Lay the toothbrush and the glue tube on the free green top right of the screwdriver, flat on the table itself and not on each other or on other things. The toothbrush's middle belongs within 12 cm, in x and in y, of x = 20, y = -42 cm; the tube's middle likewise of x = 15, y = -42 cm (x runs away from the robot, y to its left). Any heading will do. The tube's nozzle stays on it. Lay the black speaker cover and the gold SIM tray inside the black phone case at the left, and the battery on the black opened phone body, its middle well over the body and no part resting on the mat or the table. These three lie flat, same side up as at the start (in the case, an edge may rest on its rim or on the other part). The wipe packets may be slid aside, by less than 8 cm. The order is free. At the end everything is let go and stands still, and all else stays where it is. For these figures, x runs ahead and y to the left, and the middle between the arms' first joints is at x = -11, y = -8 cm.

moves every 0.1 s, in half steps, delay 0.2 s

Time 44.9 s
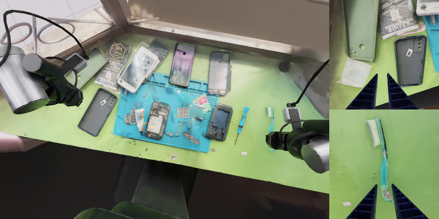C591 R595687220500600501600500495031e608587167 L425672261500600500579500439021e381569230

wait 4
L520502492500494500513
L539504484500486500513
L573506467499476498508
L591508457497468499500
L609510447497466499500
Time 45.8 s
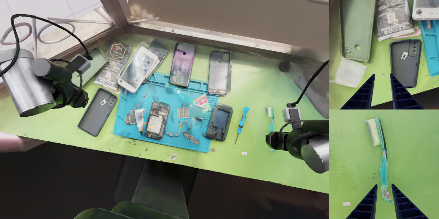C591 R595687220500600501600500495031e608587167 L430673259500600501584501447034e383573232

L614510448500464500500
L617510445499464498500
L615508445499462498500e579596511
L605508448499466498500e581584506
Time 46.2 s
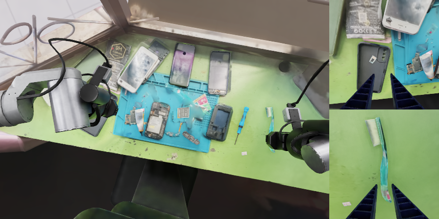C591 R595687220500600501600500495031e608587167 L455675247500600500597500475034e394591236

L600508452499468498500
L569506466500478500500
L547504477500486500500
L520502492500492500500e519498513
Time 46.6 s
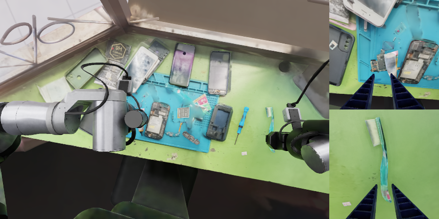C591 R595687220500600501600500495031e608587167 L474677238501600500600499498034e408604238

L507500496e507490515
hold
hold
hold
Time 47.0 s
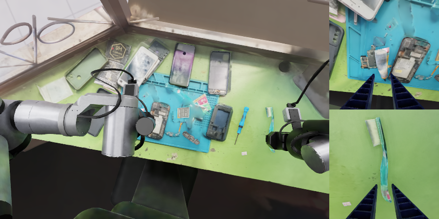C591 R595687220500600501600500495031e608587167 L476677237500600500600500502034e412606239

hold
L500518500500496500500
L500534500500494500500
L497540497
L497536497
L497526497e502496506
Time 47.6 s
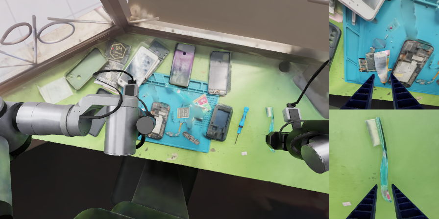C591 R595687220500600501600500495031e608587167 L476682237501600500600499504034e412607238

L499516496e503492510
L499506503
hold
hold
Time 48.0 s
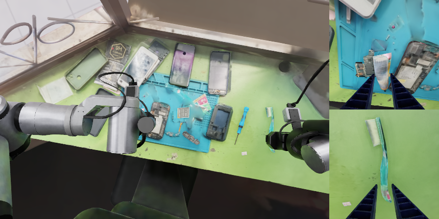C591 R595687220500600501600500495031e608587167 L476686237501600500600499504034e412607239

hold
L499502498500498508500
L499502496499498517500
L503504495499500517500
L501504497500500515500
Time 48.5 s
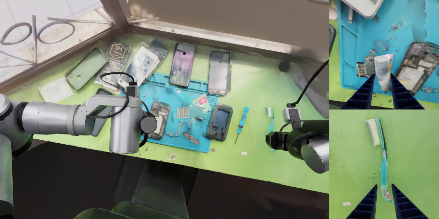C591 R595687220500600501600500495031e608587167 L476686236495600500600505505034e415607240

L499504498499500509482e524490518
L500502500499500503482e509486516
L497500505503500501489
L498500501501500502490
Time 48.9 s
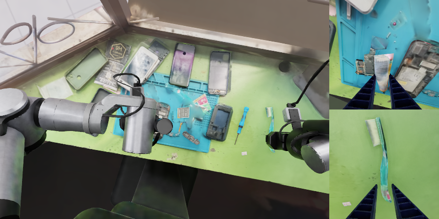C591 R595687220500600501600500495031e608587167 L476687236488599499599512505027e421608242

L500500500500502500490
L500500500500500500491
L500480500501500496490
L502460499500500492490
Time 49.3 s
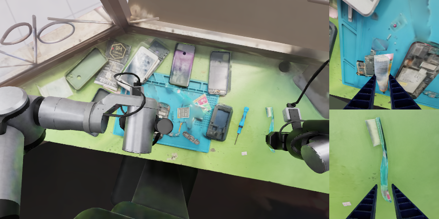C591 R595687220500600501600500495031e608587167 L476687236488599500599512505027e420607243

L514452510501488489490
L525452519503478489490e494470523
L539468532504460492490e515478522
L550484541503446497490
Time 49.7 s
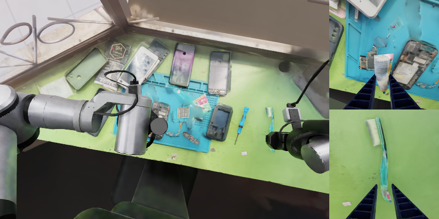C591 R595687220500600501600500495031e608587167 L478678237494600499599506514027e419605244

L555496543501438497490
L557498547501438497490
L557504547501438497490
L557508547503438497490e545500509
